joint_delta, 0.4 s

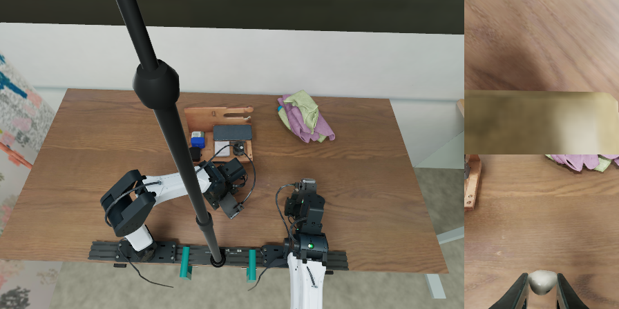R joints -4 8 18 -43 -2 -1, 191 -261 149, 83 -5 -55, -6 -100 0, 18. L joints -54 96 60 -44 0 87, 194 -6 73, 12 -13 -98, -63 76 -17, 58. Camera -152 -36 1001, 49 0 -87, 3 -100 1

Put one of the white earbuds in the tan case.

R500500500500500500496 L505570509504512575495
